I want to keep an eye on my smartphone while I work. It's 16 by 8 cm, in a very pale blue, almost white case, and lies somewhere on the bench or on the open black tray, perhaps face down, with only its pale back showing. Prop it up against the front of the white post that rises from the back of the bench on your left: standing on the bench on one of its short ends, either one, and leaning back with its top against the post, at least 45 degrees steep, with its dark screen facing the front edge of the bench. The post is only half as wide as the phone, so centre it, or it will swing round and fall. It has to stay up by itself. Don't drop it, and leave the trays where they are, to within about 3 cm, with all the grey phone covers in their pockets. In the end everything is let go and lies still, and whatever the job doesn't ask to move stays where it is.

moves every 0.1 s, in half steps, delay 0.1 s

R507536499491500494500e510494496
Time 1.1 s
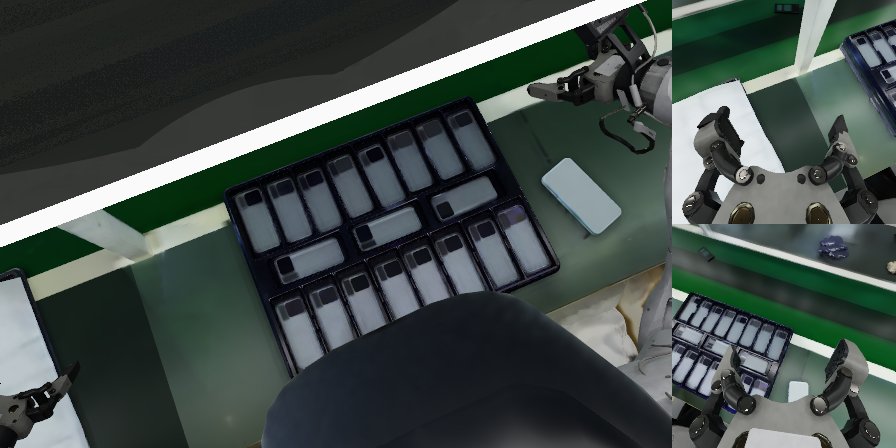C576 R583673359443558558572500570121e625681257 L387703250501559581600497501121e448687154

R529632488470502479500e536474484
R573744458442504457500e563448471
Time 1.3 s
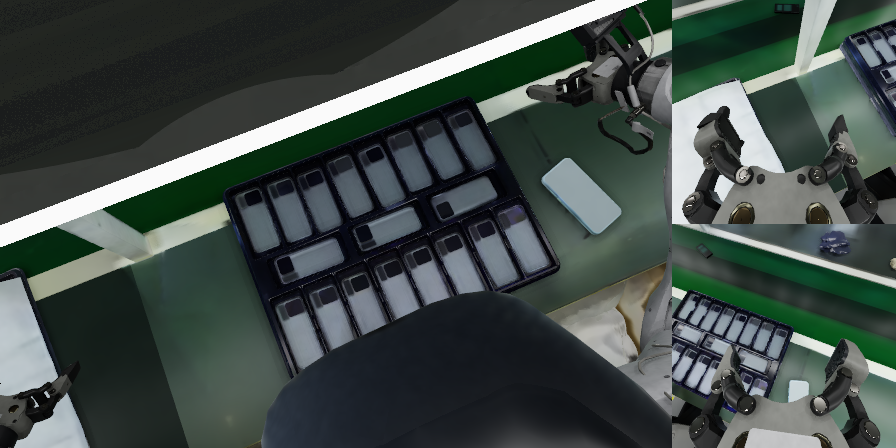C576 R585683359447565554572502569121e628678256 L387703250501559581600497501121e448687154

R633812409424506437500e576424472
R602696429452504457500e547448484
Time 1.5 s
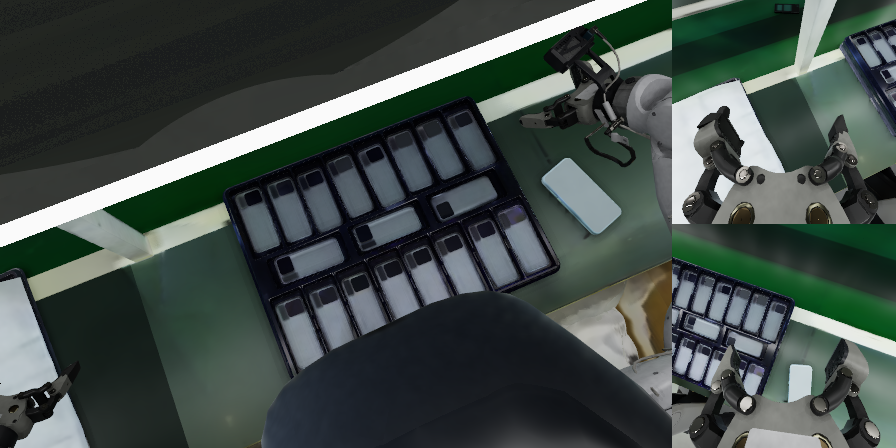C576 R592705355458581541574504567121e633674254 L387703250501559581600497501121e448687154

R631670404455504456500e540446490
R668668382454504449500e541436495
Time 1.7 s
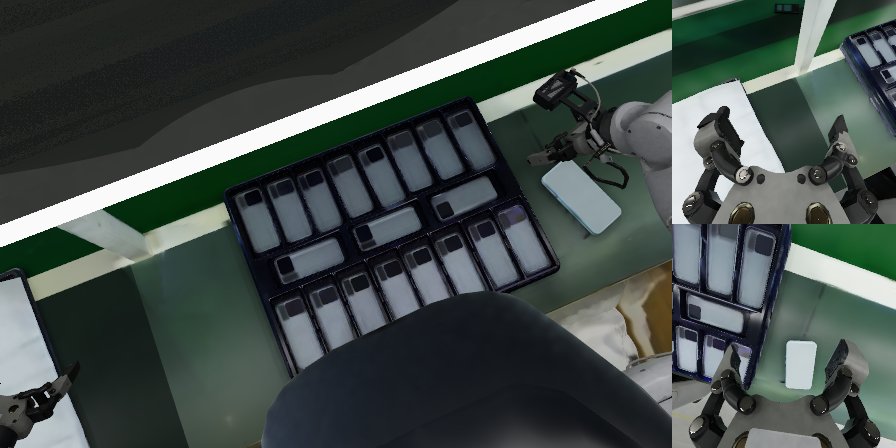C576 R603725347472592527575504566121e638668252 L387703250501559581600497501121e448687154

R659642383457504452500e531446497
R575554446480500479500e513474501
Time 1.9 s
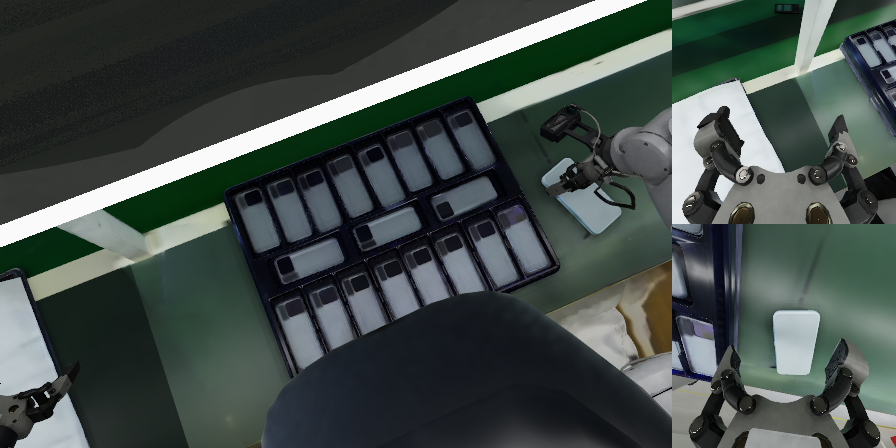C576 R624745332493599508577501564121e642662252 L387703250501559581600497501121e448687154

R519508490496500494500
hold
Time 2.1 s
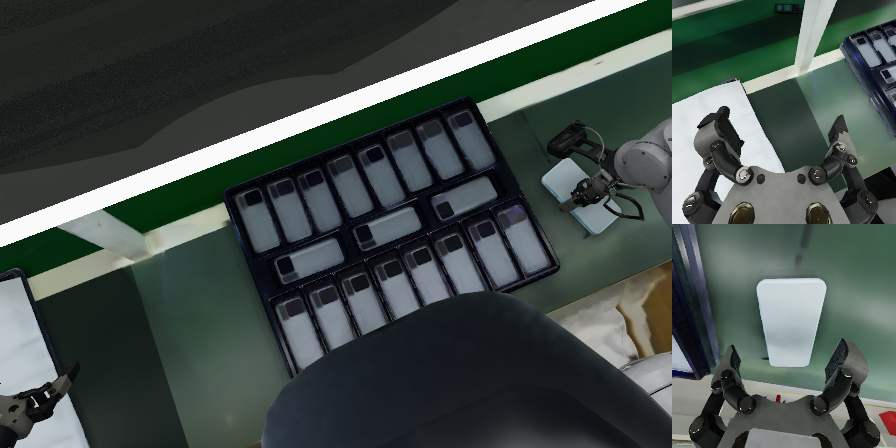C576 R626746330495600506577500564121e642661252 L387703250501559581600497501121e448687154

hold
hold
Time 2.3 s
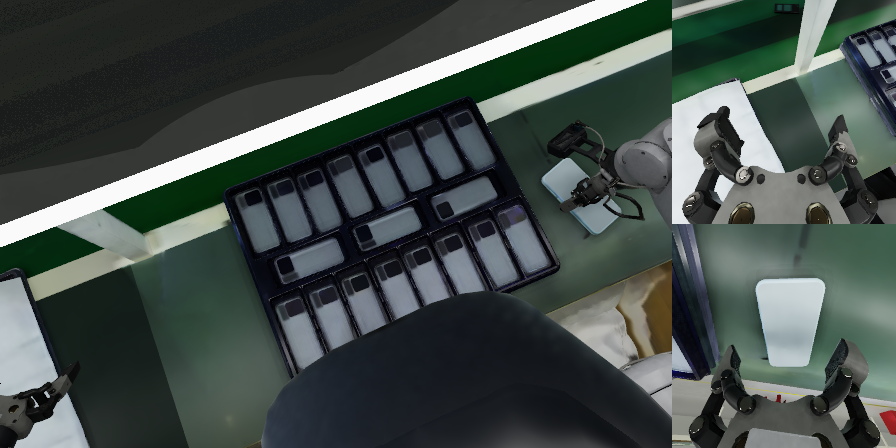C576 R626746330495600506577500564121e642661252 L387703250501559581600497501121e448687154

hold
R503504499500500500479
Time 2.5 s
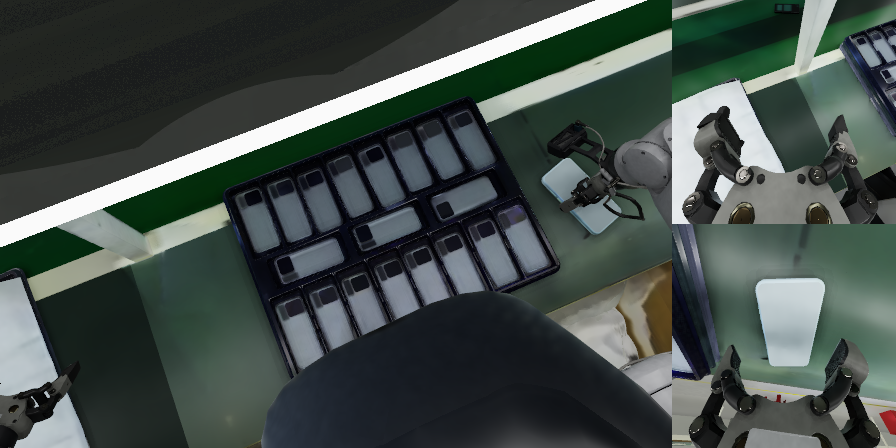C576 R626746330495600506577500564121e642661252 L387703250501559581600497501121e448687154

R504510500500500500479
R504514500500500500487
